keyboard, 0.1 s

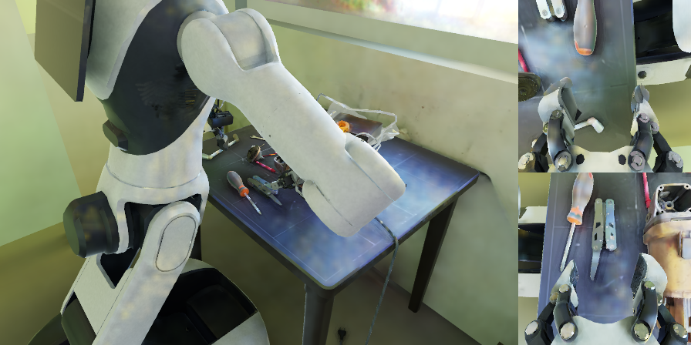R 67 571 831, -50 64 58, 75 0 66, 75. L -149 565 982, 24 89 -39, -85 0 -53, 72. Camera 649, 0 55 84, 100 0 0

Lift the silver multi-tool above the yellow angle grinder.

R> a8 f11 w6 x5 L> x1
